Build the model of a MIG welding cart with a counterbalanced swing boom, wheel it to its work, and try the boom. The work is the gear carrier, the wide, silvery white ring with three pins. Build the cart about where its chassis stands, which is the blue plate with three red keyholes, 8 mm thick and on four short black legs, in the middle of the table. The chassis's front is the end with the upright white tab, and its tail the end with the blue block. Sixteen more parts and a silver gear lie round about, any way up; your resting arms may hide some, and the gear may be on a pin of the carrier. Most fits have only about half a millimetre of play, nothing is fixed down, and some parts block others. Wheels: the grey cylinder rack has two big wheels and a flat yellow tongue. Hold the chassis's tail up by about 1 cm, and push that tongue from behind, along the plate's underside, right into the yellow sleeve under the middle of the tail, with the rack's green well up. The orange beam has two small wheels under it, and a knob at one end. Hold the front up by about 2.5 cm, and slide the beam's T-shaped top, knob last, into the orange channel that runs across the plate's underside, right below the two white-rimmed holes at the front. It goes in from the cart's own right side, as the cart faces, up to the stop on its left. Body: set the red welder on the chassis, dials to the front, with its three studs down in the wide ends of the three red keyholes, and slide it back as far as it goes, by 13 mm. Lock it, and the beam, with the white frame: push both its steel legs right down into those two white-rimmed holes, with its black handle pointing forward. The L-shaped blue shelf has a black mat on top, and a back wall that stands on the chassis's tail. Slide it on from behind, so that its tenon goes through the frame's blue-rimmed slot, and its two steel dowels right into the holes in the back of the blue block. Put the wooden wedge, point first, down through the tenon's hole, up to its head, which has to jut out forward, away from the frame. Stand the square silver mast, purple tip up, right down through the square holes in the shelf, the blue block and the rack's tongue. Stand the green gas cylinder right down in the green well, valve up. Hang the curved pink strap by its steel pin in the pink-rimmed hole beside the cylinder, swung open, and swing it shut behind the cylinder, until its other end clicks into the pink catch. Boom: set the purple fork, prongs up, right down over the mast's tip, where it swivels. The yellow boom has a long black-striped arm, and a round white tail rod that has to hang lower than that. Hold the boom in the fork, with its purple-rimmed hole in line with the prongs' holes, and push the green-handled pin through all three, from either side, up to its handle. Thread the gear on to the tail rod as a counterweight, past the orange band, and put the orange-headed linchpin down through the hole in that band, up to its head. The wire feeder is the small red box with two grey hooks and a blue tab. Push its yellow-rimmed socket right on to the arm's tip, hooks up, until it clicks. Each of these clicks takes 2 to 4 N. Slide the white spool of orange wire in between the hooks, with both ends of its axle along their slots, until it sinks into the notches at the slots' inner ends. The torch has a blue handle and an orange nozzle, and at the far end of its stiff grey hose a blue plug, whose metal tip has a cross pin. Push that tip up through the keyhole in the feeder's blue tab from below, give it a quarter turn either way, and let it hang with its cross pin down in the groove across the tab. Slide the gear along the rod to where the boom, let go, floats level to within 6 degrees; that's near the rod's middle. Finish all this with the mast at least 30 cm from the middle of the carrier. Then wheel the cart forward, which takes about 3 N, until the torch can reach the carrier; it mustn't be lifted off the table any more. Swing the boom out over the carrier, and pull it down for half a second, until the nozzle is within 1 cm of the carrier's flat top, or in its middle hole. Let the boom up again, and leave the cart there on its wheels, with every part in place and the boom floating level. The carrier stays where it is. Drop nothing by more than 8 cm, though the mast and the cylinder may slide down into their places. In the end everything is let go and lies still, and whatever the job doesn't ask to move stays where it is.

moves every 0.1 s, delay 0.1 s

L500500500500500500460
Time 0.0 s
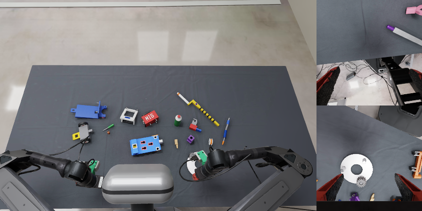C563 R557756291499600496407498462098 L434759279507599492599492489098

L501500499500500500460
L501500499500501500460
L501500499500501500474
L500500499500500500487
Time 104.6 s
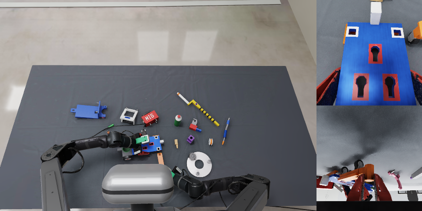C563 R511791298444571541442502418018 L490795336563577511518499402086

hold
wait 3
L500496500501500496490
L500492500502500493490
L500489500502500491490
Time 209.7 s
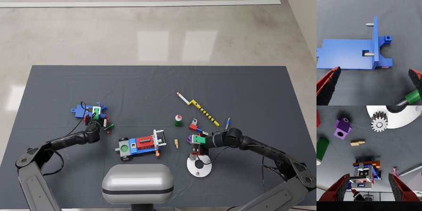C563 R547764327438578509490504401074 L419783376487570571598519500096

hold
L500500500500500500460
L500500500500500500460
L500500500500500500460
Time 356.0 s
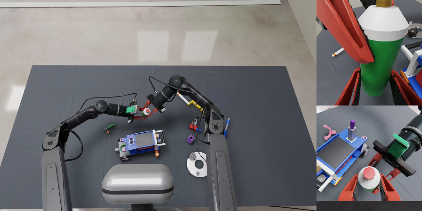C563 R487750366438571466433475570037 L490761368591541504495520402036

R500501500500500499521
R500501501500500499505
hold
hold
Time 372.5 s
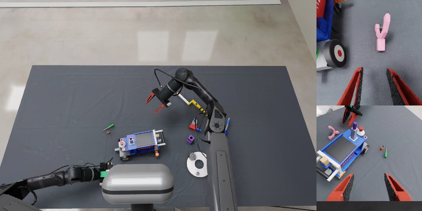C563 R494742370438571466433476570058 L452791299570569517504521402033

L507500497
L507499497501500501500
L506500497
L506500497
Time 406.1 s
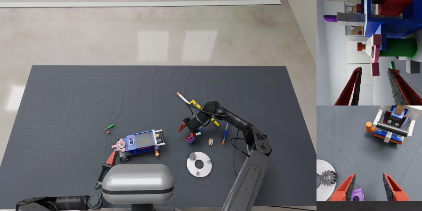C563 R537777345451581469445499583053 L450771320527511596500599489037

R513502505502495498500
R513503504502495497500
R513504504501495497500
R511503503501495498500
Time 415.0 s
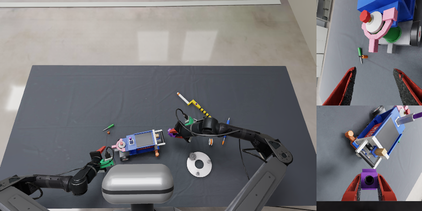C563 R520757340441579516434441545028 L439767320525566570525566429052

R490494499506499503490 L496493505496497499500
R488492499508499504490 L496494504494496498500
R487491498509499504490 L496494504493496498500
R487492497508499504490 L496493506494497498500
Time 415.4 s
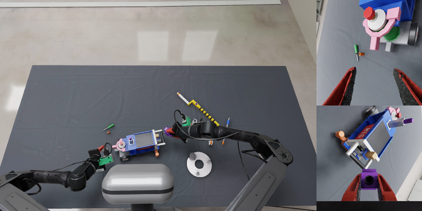C563 R516754340437574524436433538028 L438766320524572565530558424052

R490494498506499503490 L497493506497498499500
R490494497506499503490 L496494506496497499500
R488493497507499504490 L496495504494496499500
R485492496508498504490 L496494506494495498500
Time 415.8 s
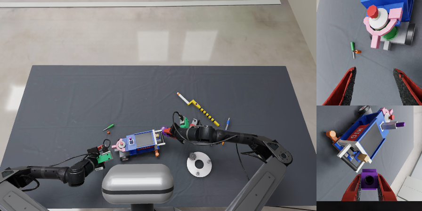C563 R512751340434569530439427532028 L437765320524577559534550420052

R485493497508498504490 L497493506494495498500
R488494497506498503490 L498494506496497499500
R487495496506498504490 L499494506496497499500
R486493497508499504490 L499495504494496498500
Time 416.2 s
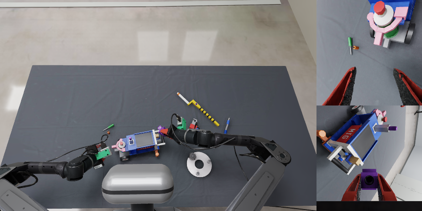C563 R509749339431563535442423525028 L436764321522581553539543418052

R484493496508498504490 L499494505493496498500
R483492495508498504490 L499494505494496498500
R488495497505499503490 L500494506497497498500
R487495496506498503490 L500495505496497498500
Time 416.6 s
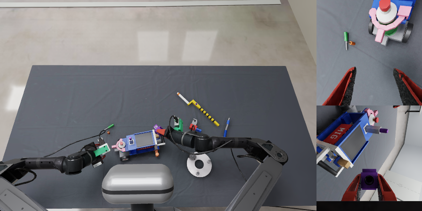C563 R503746338427554541447417515028 L435763321522586545546532417052

R486494497508499504490 L499496504494496498500
R483493495508498504490 L499494505493495498500
R483493495508498504490 L500494505493495498500
R488495496506499503490 L501495505497497499500
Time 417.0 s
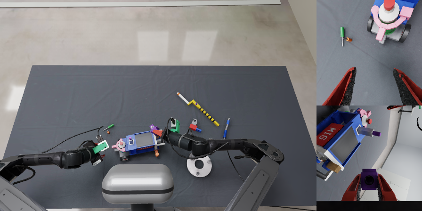C563 R499743338424546546451413506028 L434762321522590538552522417052

R488496495506498503490 L501495505497497499500
R486494497507499504490 L501496503494496498500
R484493496508499504490 L500494505493495498500
R483493495508498504490 L500494505493495498500
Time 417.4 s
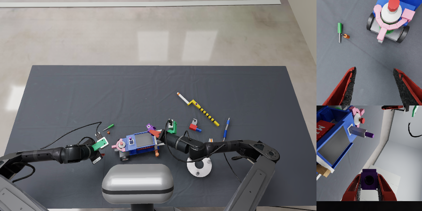C563 R494741337422538550455411498028 L434761321522592531557514419052

R488496496505498503490 L501495505496497499500
R488496496505498503490 L501496504496497499500
R486494497508499504490 L501496503494496498500
R483493496509499504490 L501495504494495498500
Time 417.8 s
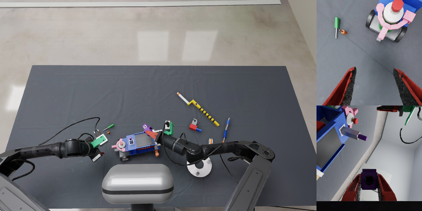C563 R490739336420530552459409489028 L433760321522594524562506421052

R483494495508499504490 L500494505494494498500
R488496496505498503490 L501496504496497499500
R488496496505498503490 L501496504496497499500
R487494498508499504490 L502496502494496499500
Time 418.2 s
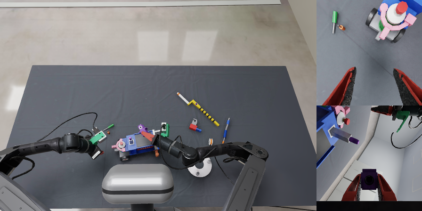C563 R486738335418522553463409481028 L433759322523595519567499425052

R483495498508499505490 L501495504493494499500
R483496498508499505490 L501494504493494498500
R483495498509499504490 L501494504493495498500
R483495497508499504490 L500495504493494499500
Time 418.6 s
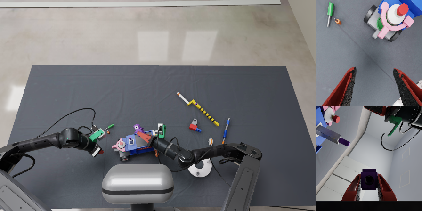C563 R480735334417510554469410469028 L433758321524597509572488432052

R483495497508499505490 L501495504494494499500
R483495497509499505490 L501495504494495499500
R483496497509499504490 L501495504493495499500
R483496496508499504490 L501496504493494499500
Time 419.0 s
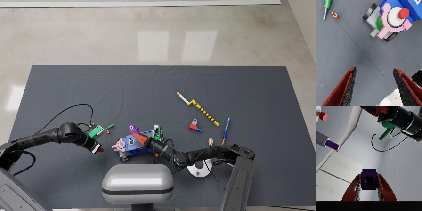C563 R475733334416499554474413459028 L433757322526596503577481439052

R483496496508499505490 L501496503493494499500
R483496497508499505490 L500496502493494499500
R483497497509499504490 L500495503493494499500
R482496497509499504490 L501495503492494499500
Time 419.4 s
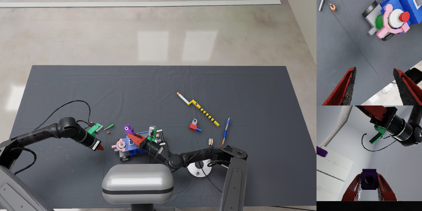C563 R469731332416486553480417447028 L433755322529595494582472450052

R482497497509499505490 L501495504492493499500
R484497497508499504490 L501496503493494499500
R484499497508499504490 L501495503491492499500
R483498497509499505490 L501493503487490499500
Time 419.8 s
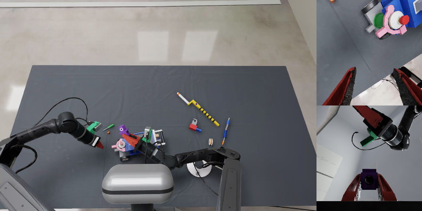C563 R464730331417475550486423438028 L433754322532594486585465462052

R488500498506499503490 L501495504492494499500
R493501498 L502495504492493499500
R498500500 L502493502488489498500
L501493504486488498500
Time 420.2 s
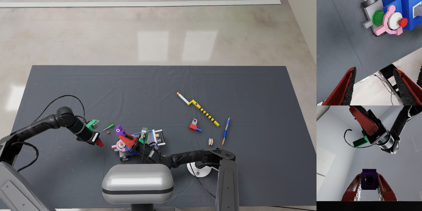C563 R460730331417469547489427433028 L433752323537590477588458479052

L502494503485488499500
L503494503485488499500
L503494503485488498500
L503494503485488498500
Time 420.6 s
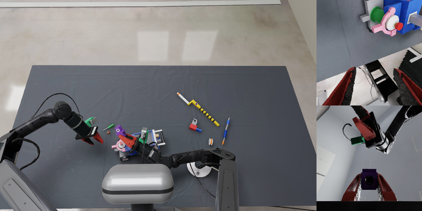C563 R460730331417469547489427433028 L433748324545583467588454504052

L503494502485488498500
L503494502485488498500
L503495502485488499500
L503495502485488499500
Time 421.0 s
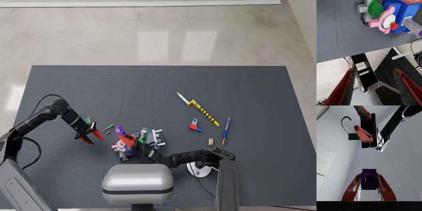C563 R460730331417469547489427433028 L434745325555573459584454530052

L504495502485489498500
L504495503485489498500
L504495503484489498500
L504495502484489498500
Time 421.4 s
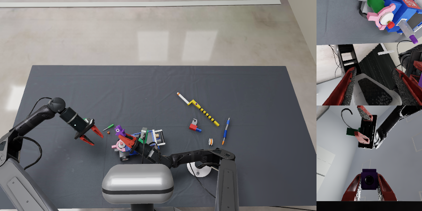C563 R460730331417469547489427433028 L435742326564562455575461553052

L504495502484489498500
L504495502484489497500
L504495502485489497500
L504495501484489498500
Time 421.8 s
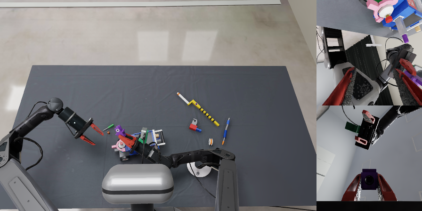C563 R460730331417469547489427433028 L437740326574549454564473572052

L503495501484489498500
L502495502484489497500
L502495503484489497500
L503496504484489497500
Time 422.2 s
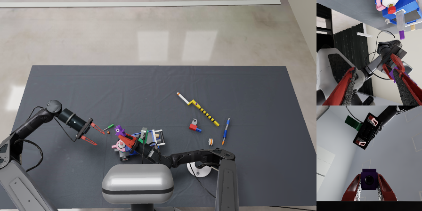C563 R460730331417469547489427433028 L439737326581537454553487584052

L503496504484489497500
L503496503484488497500
L503495503484489497500
L503495501484490496500
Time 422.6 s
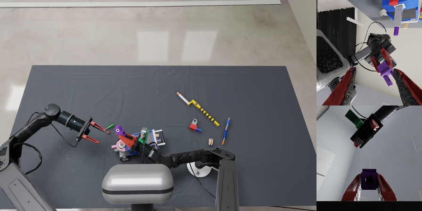C563 R460730331417469547489427433028 L441734329590523463537507593052

L505495502484490495500
L505496501483490495500
L505496502483490496500
L505496502484491496500
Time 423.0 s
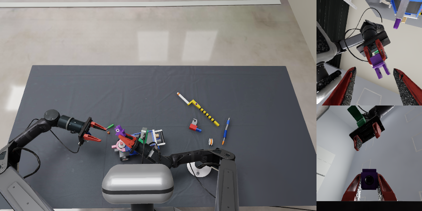C563 R460730331417469547489427433028 L443731330596509472524527593052

L504495501485492495500
L503498500490495496500
L502499500491495497500
L504497502490494497500
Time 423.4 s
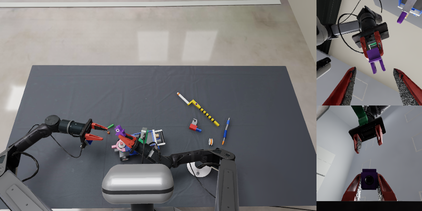C563 R460730331417469547489427433028 L445729331598499481517542589052

L504497501490495496500
L502499500493497497500
L502499500494497498500
L503498500494497498500
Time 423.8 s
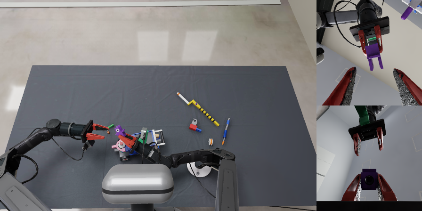C563 R460730331417469547489427433028 L447728331599492488514552585052

L503498500493497498500
L503499501494497498500
L503499500495497498500
L502499500496498498500
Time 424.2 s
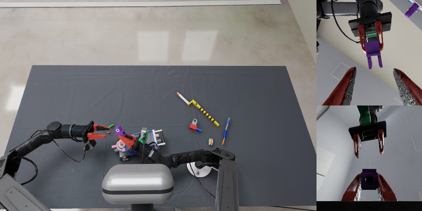C563 R460730331417469547489427433028 L448727332599489493512558581052

L502499500496499498500
L502499501496498498500
L503500500497499498500
L502500499497499499500
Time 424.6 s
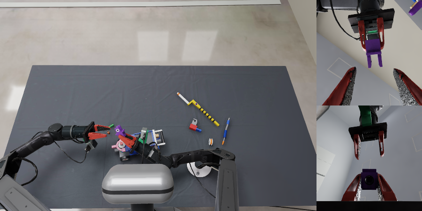C563 R460730331417469547489427433028 L449726332599486496512562578052

L502500500497499499500
L502499500497499499500
L502499501497498499500
L502499500497498498500
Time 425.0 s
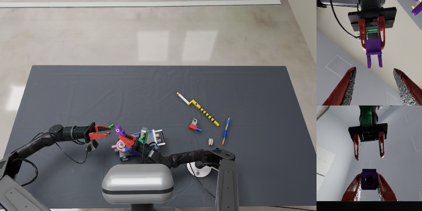C563 R460730331417469547489427433028 L450726332599484499512565575052

L502499500497499498500
L502500500497499499500
L503499500497499499500
hold
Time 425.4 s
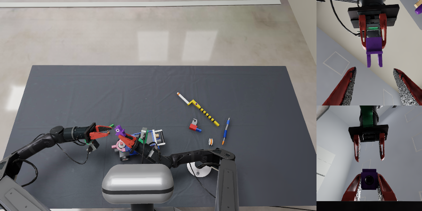C563 R460730331417469547489427433028 L450725333598482501512568573052

hold
hold
hold
L501500500499499499500
L502500500498499499500
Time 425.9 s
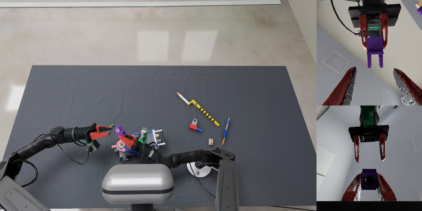C563 R460730331417469547489427433028 L451725333598481502512568572052

L502500500498499499500
L502499501498499499500
L502499501498499499500
L503499500497499499500
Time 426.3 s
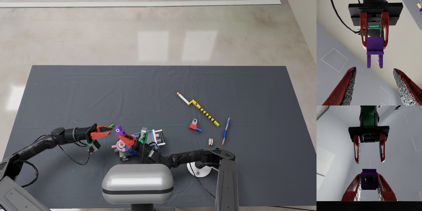C563 R460730331417469547489427433028 L451725333598480504512571570052

L503499500497498498500
L502499500498498498500
hold
hold
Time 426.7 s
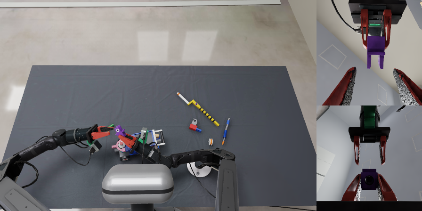C563 R460730331417469547489427433028 L452725333597478506512573567052

hold
hold
L505499501
L509498503499499501500
L511496503
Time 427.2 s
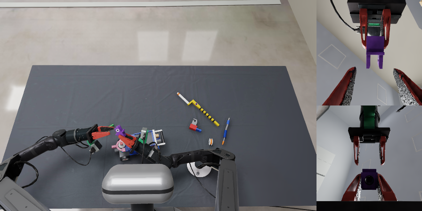C563 R460730331417469547489427433028 L453725334597479508510573567052

L511495501
L510496502
L509496501500500500500
L509496501
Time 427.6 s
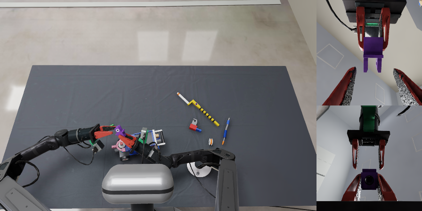C563 R460730331417469547489427433028 L455725334597480509509574566052

L509496500
L508496500
L508496500
L508497500
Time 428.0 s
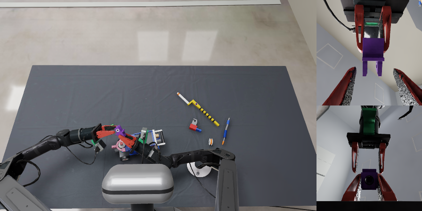C563 R460730331417469547489427433028 L458724335597480510508575566052

L508497500
L507497500
L506497500
L506497500
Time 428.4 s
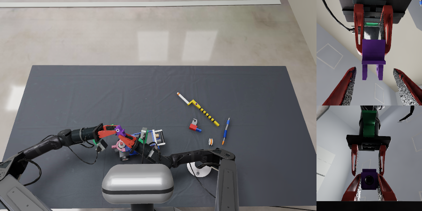C563 R460730331417469547489427433028 L459724335597480510508575566052

L506497500
L506497500
L505497500
L505497500
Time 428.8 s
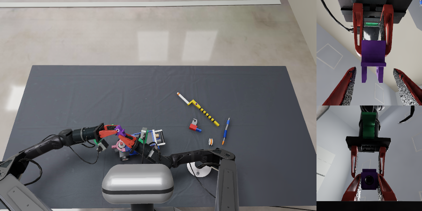C563 R460730331417469547489427433028 L460724335597480510508574566052

L505497500
L505497500
L505497500
L506497500
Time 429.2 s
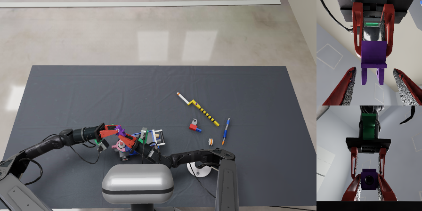C563 R460730331417469547489427433028 L461723335597480510508574566052

L506497500
L506497500
L505497500
L504497499
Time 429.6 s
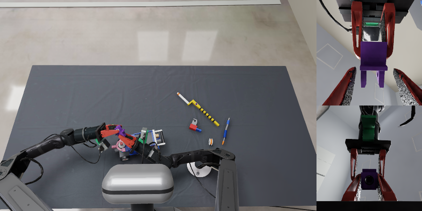C563 R460730331417469547489427433028 L462723335597480510508574566052

L503497499
L502498500501501499460
L502498500501500499460
L503498500500500500460
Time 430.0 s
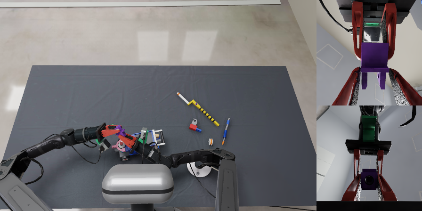C563 R460730331417469547489427433028 L463723335597479509509574567034

L502500501500500500472
L501500501500500500472
L501500501500500500472
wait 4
R499500499500500500524
R499500499500500500524
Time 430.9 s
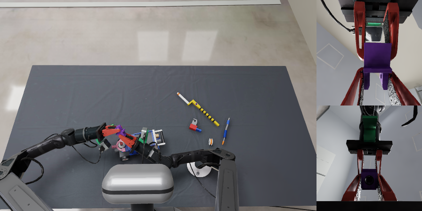C563 R460730331417469547489427433029 L463723335597479509509574567028

R499500499500500500520
L498499499
R501500502 L497499500
R501500502 L497500500
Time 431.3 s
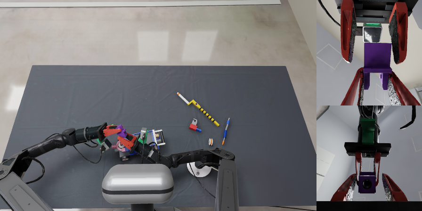C563 R460730330417469547489427433050 L464723335597479509509574567028

hold
R506503498
R511504495
R512504495
R513505495
R514504494499500499500
R515505493
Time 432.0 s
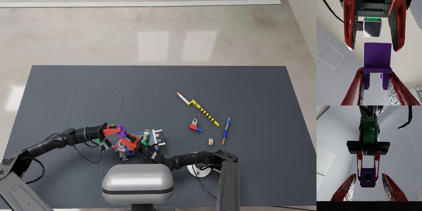C563 R463731329417469547489427432050 L464723335597479509509574567028

R515505494
R512504495
R513502497497500498500
R515501498495500498500
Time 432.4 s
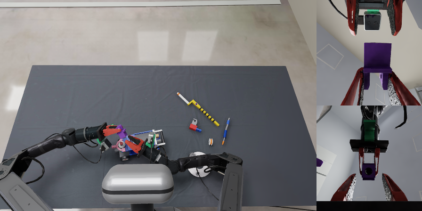C563 R468733326417471547488426434050 L464723335597479509509574567028

R518501499495501497500
R518500500496501497500
R517499500496500497500
R517500501495501497500 L501501500501500501490
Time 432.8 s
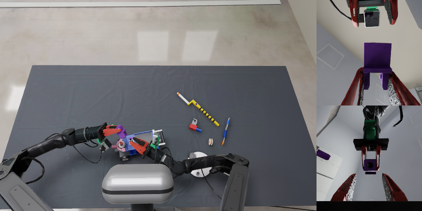C563 R474733325416478549486422440050 L464723335597479509509574567028

R518499501494501497500 L501501500503500502490
R518499501494501497500 L501502500504500502490
R518498502495501497500 L502501500504500502490
R518498502495501497500 L502501500504499503490
